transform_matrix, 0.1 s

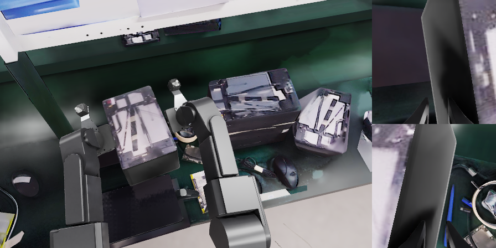R 809 -117 163, 41 40 -82, 26 -91 -31, 19. L 796 68 163, 40 -32 -86, -3 -94 34, 18. Base. Camera 328 -29 992, 48 -14 -87, -28 -96 0
right matrix: 0.873 0.260 0.414 0.809 0.084 -0.914 0.397 -0.117 0.481 -0.311 -0.819 0.163; gripper: 0.019
left matrix: 0.915 -0.025 0.402 0.796 0.115 -0.940 -0.321 0.068 0.386 0.340 -0.858 0.163; gripper: 0.018
base: 0.000 0.000 0.000

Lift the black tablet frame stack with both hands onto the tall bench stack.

right matrix: 0.861 0.299 0.412 0.809 0.105 -0.896 0.430 -0.092 0.498 -0.327 -0.803 0.182; gripper: 0.024
left matrix: 0.909 -0.060 0.412 0.795 0.097 -0.932 -0.348 0.048 0.405 0.356 -0.842 0.185; gripper: 0.024
